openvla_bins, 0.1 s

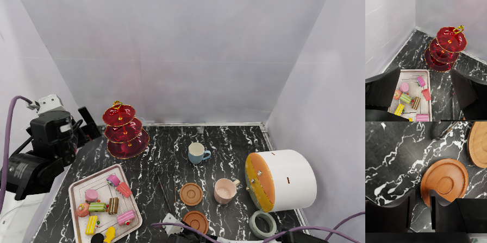R 21 457 719, -28 16 95, 59 -75 31, 27. L -342 33 582, -40 -40 82, 88 -42 23, 94. Camera 857, 0 -70 -71

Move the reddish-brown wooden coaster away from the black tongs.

128 128 128 128 129 128 75 128 128 128 128 128 128 254
